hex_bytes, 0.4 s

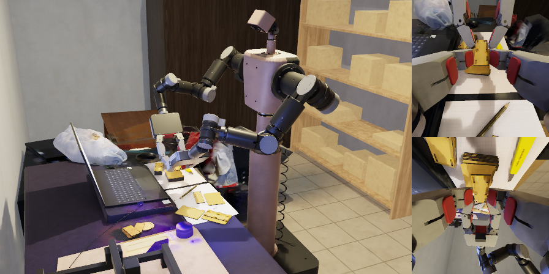R -145 792 1798, 24 70 -67, 95 -1 33, 32. L -134 795 1768, -32 57 76, 93 4 37, 30. Camera 859, 0 34 94, 100 0 0

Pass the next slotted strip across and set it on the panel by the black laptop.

7C07F380080C7EC7ED90C800800800800800800B5B
